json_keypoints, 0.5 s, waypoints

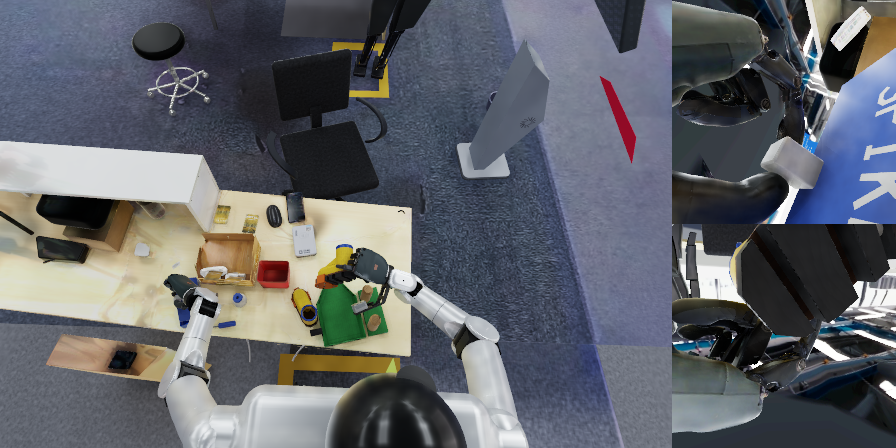R 439 -5 262, 44 68 -59, 1 65 76, 54, tips 23 86 132, 2 163 142, -23 94 76, -48 99 82, -69 120 74. L 396 584 99, -30 81 -51, -94 -35 -1, 13, tips 20 -66 81, 8 -128 134, -18 -101 65, -33 -120 76, -54 -128 64. Camera 46 55 1357, 45 -2 -89, -1 -100 2
{"right": {"points": [386.5, -85.6, 333.3, 439.1, -28.9, 234.4, 439.8, 19.7, 290.5], "thumb": [23.5, 85.9, 131.7], "index": [2.2, 163.0, 141.9], "middle": [-22.6, 93.7, 76.0], "ring": [-47.5, 98.5, 82.2], "little": [-69.0, 120.2, 73.9]}, "left": {"points": [431.5, 486.9, 160.5, 380.4, 578.0, 99.2, 411.6, 589.7, 99.7], "thumb": [20.2, -65.8, 80.7], "index": [8.2, -128.0, 133.7], "middle": [-17.9, -101.4, 65.3], "ring": [-32.9, -119.9, 75.7], "little": [-54.1, -128.0, 63.9]}}

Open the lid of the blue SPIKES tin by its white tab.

{"right": {"points": [386.4, -85.6, 333.1, 439.3, -12.7, 252.9, 439.6, 3.7, 271.8], "thumb": [23.5, 85.4, 131.7], "index": [2.2, 162.5, 141.9]}, "left": {"points": [434.5, 480.6, 158.2, 388.9, 574.8, 98.7, 407.6, 581.8, 98.8], "index": [8.2, -127.9, 133.7]}}
